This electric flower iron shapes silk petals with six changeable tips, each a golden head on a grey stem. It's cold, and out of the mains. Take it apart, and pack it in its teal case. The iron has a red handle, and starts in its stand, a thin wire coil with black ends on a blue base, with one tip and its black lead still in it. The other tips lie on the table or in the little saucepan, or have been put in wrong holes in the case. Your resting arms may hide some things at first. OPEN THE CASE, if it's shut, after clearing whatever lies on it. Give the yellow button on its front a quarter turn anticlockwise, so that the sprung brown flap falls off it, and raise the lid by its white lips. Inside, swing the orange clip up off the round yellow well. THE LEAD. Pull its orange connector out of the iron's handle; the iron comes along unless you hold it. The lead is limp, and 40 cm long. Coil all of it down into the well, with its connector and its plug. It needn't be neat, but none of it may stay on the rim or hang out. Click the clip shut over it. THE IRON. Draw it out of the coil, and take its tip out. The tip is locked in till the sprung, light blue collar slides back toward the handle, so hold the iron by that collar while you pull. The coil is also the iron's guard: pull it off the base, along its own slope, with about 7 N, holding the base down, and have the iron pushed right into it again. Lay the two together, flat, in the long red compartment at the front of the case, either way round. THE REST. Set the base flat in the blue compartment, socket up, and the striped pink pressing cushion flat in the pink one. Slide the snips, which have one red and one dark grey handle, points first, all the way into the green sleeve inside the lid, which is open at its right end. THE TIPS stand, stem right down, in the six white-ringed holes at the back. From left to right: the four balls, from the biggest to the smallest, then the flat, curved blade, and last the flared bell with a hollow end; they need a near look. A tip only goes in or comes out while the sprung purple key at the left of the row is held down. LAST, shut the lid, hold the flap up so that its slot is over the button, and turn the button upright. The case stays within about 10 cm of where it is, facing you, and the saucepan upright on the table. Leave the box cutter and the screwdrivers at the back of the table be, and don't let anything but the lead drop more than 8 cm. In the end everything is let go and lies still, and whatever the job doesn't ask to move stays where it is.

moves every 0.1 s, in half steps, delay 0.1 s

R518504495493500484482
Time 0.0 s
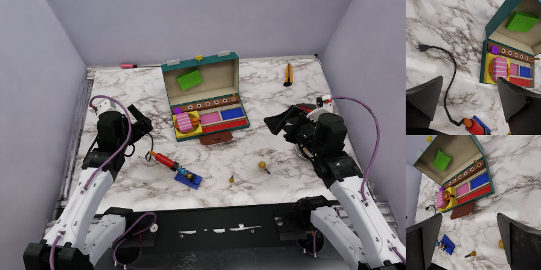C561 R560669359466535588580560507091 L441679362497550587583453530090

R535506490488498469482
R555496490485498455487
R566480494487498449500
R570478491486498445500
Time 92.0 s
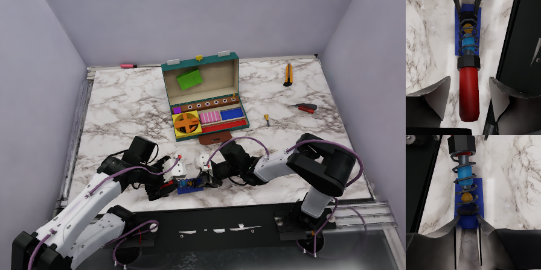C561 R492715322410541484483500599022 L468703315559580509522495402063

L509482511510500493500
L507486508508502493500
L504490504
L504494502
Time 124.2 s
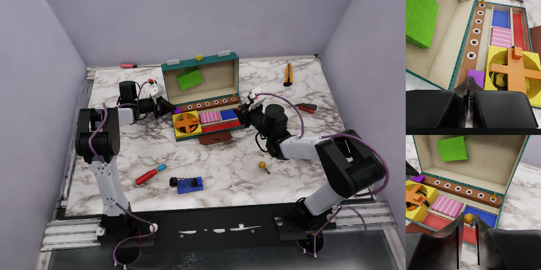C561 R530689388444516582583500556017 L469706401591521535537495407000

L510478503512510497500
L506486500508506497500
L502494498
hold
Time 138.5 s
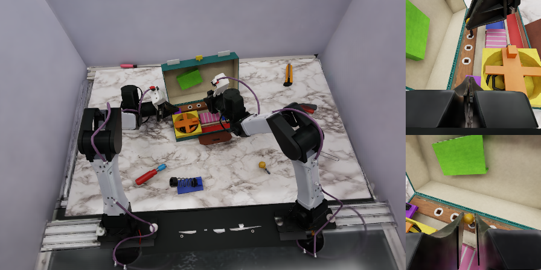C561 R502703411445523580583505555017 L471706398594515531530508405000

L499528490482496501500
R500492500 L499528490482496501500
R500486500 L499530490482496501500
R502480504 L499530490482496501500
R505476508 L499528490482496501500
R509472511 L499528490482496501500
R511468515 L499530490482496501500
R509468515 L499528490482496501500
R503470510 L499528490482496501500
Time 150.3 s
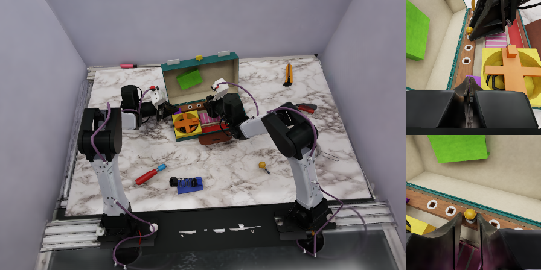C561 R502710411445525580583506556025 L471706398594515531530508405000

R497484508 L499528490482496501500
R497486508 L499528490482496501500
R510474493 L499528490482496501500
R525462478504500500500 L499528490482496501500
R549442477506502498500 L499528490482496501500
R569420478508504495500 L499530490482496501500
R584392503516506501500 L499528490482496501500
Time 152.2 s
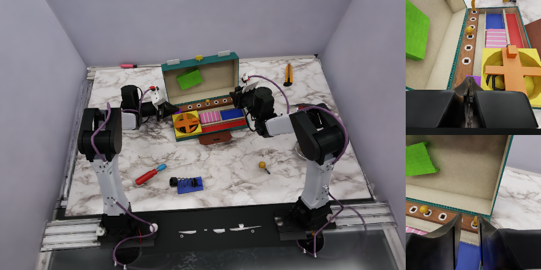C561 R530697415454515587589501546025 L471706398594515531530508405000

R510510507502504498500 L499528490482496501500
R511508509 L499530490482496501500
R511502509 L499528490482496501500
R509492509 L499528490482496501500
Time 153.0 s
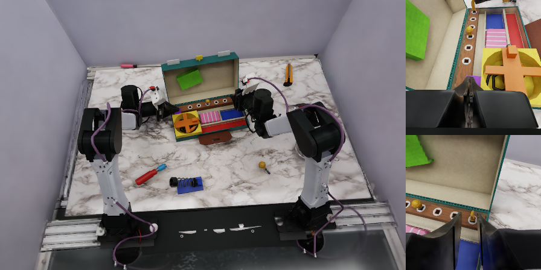C561 R531702415455519587589501546025 L471706398594515531530508405000

R505482508506502502500 L499528490482496501500
R504486506 L499530490482496501500
R502490504 L499528490482496501500
R500492502 L499530490482496501500
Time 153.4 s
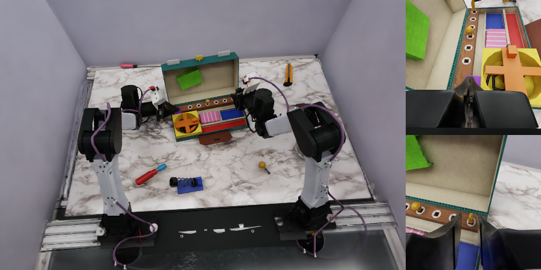C561 R532701416455517588589501545025 L471706398594515531530508405000

R500492502 L499528490482496501500
R500492502 L499530490482496501500
R500492502 L499528490482496501500
R500494502 L499530490482496501500
R500494502 L499528490482496501500
R500496500 L499528490482496501500
L499528490482496501500
L499528490482496501500
L499528490482496501500
L499528490482496501500
L499530490482496501500
R496504506 L499528490482496501500
R491510511 L499528490482496501500
R491510511 L499528490482496501500
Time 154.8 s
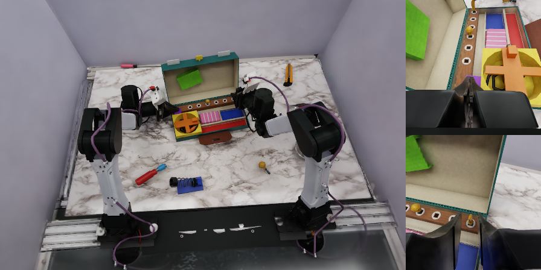C561 R532700416455515588589500545025 L471706398594515531530508405000

R491524509 L499528490482496501500
R494540506 L499528490482496501500
R494550504 L499528490482496501500
R494544502 L499530490482496501500
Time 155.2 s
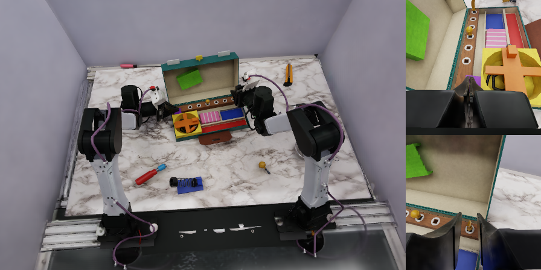C561 R531699418456514589589500545025 L471706398594515531530508405000

R496538500 L499530490482496501500
R494534500 L499528490482496501500
R494536502 L499528490482496501500
R494536500 L499528490482496501500
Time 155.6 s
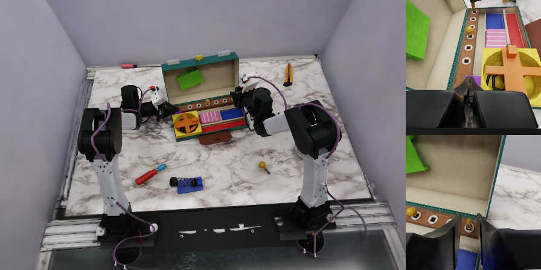C561 R531702419456515589590500544025 L471706398594515531530508405000

R496530500 L499528490482496501500
R496522498 L499528490482496501500
R496520498 L499528490482496501500
R496520498 L499530490482496501500
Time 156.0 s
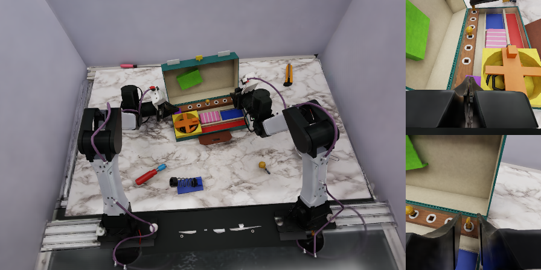C561 R531703419456515589590500544025 L471706398594515531530508405000

R496522498 L499528490482496501500
R496522498 L499528490482496501500
R496518498 L499528490482496501500
R496508498 L499528490482496501500
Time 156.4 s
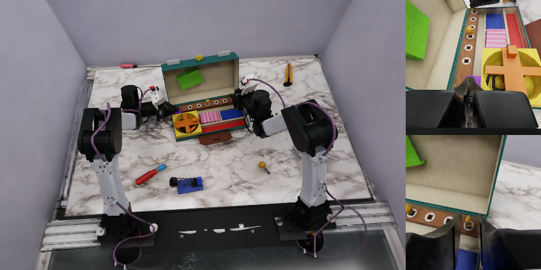C561 R531706419456516588590500544025 L471706398594515531530508405000

R496498498 L499528490482496501500
R496496500 L499528490482496499500
R496496500 L499528490482496501500
R496496498 L499528490482496501500
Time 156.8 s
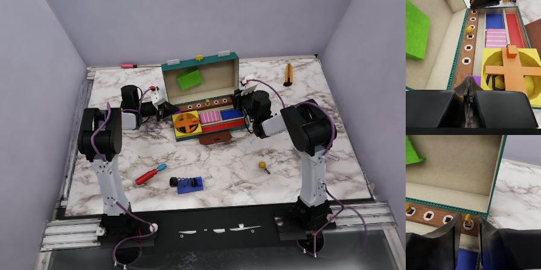C561 R531706419456516588590500544025 L471706398594515531530508405000

R496498498 L499528490482496501500
L499528490482496501500
L499528490482496501500
L499528490482496501500
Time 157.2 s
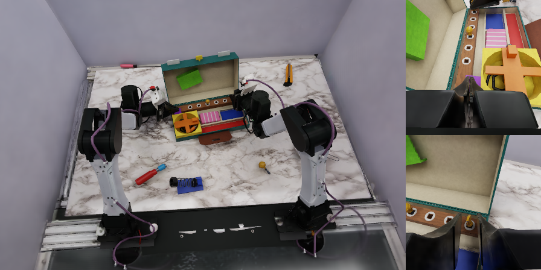C561 R531706419456516588589500545025 L471706398594515531530508405000

L499528490482496501500
L499528490482496501500
R502500500500500500476 L499528490482496501500
R502500500500500500476 L499528490482496501500
R502500500500500500486 L499528490482496501500
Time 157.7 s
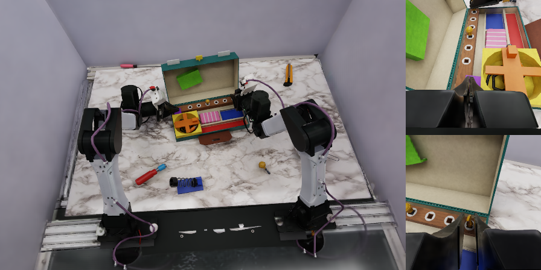C561 R531706419456516588590500545009 L471706398594515531530508405000

L499530490482496501500
L499528490482496501500
L499528490482496501500
R500494498 L499530490482496501500
R500486498 L499528490482496501500
R500478498 L499530490482496501500
R500470498 L499528490482496501500
R500464498 L499528490482496501500
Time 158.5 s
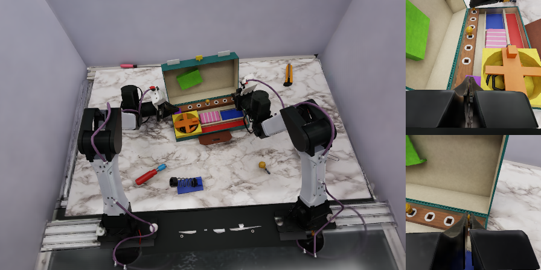C561 R531706419456516588590500544003 L471706398594515531530509405000

R500456498 L499528490482496501500
R500454498 L499530490482496501500
R500454498 L499528490482496501500
R500464500 L499528490482496501500
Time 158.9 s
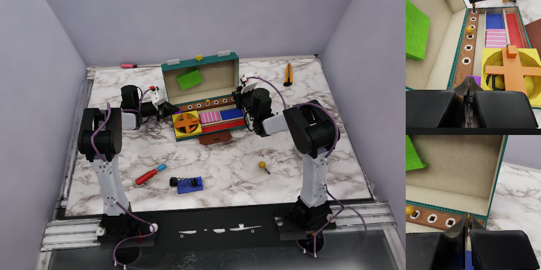C561 R531702419456516588590500544003 L471706398594515531530509405000

R500472500 L499528490482496501500
R498478500 L499528490482496501500
R498478500 L499528490482496501500
R498476502 L499528490482496501500
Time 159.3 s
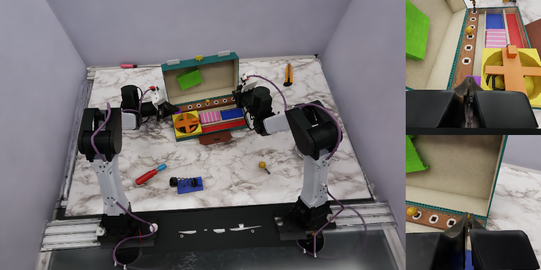C561 R531701418456517588590500544003 L471706398594515531530509405000

R498476502 L499528490482496501500
R498478502 L499528490482496501500
R498482502 L499528490482496501500
R498490500 L499528490482496501500
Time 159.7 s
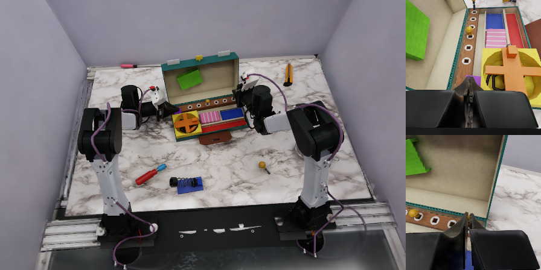C561 R531699419456516588590500544003 L471706398594515531530509405000

L499528490482496501500
R500504498 L499528490482496501500
L499528490482496501500
L499528490482496501500
R490502497500496500498 L499528490482496501500
R480504493 L499530490482496501500
R469504490500494500498 L499530490482496501500
R461504488500492500498 L499528490482496501500
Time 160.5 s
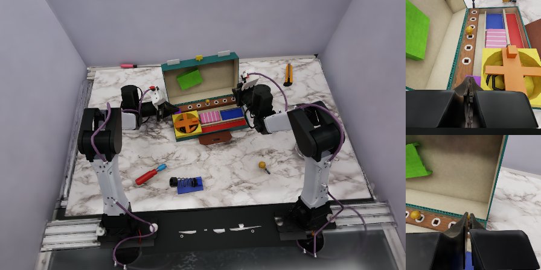C561 R530698418456516588589500545003 L471706398594515531530509405000

R469504490500492500498 L499528490482496501500
R476506494500494500498 L499528490482496501500
R480508495 L499528490482496501500
R478508495500496500498 L499530490482496501500
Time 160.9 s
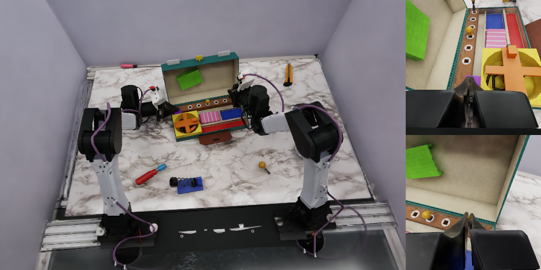C561 R526697417452515587588500548003 L471706398594515531530509405000

R478510495 L499530490482496501500
R480512495498496498498 L499528490482496501500
R482514495 L499528490482496501500
R482514497498496498498 L499530490482496501500
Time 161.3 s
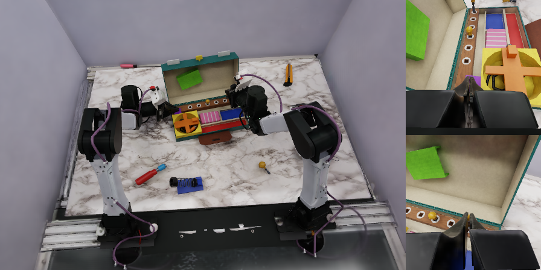C561 R523697416451514586587500550003 L471706398594515531530509405000

R486516497 L499528490482496501500
R490518499 L499528490482496501500
R494520498 L499528490482496501500
R494520498 L499528490482496501500
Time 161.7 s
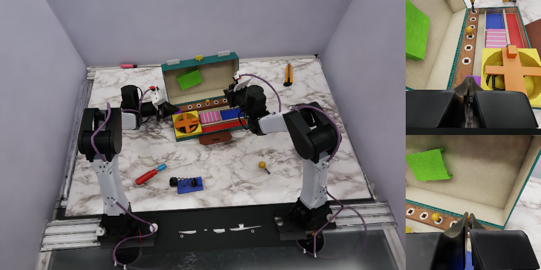C561 R521696416450514585586500551003 L471706398594515531530509405000

R494520498 L499528490482496501500
R494520498 L499530490482496501500
R496520498 L499530490482496501500
R498522498 L499528490482496501500
R500520500 L499528490482496501500
R500516500 L499528490482496501500
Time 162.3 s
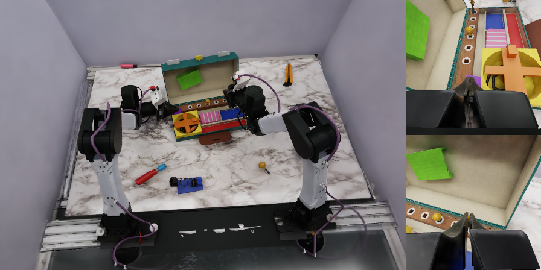C561 R521697416449515585586500551003 L471706398594515531530509405000

R500506500 L499530490482496499500
L499528490482496501500
L499528490482496501500
L499528490482496501500
